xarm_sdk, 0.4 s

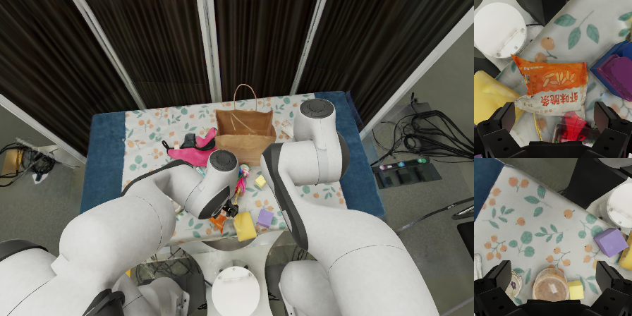R 308 -257 245, -15 -9 -99, -51 86 0, 85. L 279 21 111, -12 12 -99, 71 70 0, 80. Camera 61 -36 1045, 39 -3 -92, -11 -99 -2
right.set_servo_cartesian([307.7, -257.3, 244.9, -179.9, -9.9, -149.6])
right.set_gripper_position(847)
left.set_servo_cartesian([279.0, 20.8, 110.8, 179.8, -9.8, 134.7])
left.set_gripper_position(797)

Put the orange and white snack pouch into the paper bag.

right.set_servo_cartesian([307.7, -257.4, 244.9, -179.9, -9.9, -149.6])
right.set_gripper_position(849)
left.set_servo_cartesian([274.3, 26.0, 67.6, 179.8, -8.0, 134.2])
left.set_gripper_position(796)
